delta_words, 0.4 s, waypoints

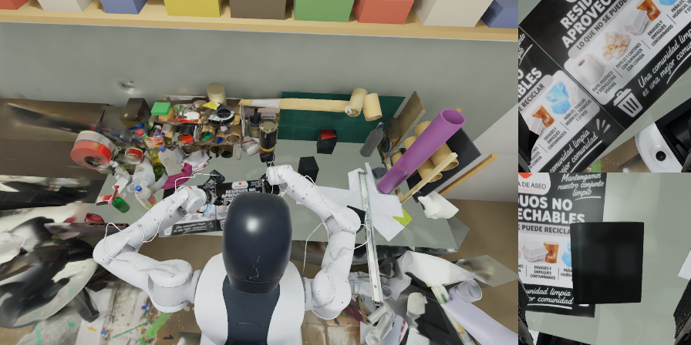R 72 1065 658, -11 87 49, 98 0 22, 119. L -184 1063 551, 38 79 48, 79 0 -62, 119. Camera 1281, 1 84 54, 100 -1 0

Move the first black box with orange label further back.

R left 2 down 60 away 8 tipaway 0 open 1 L right 0 open 1
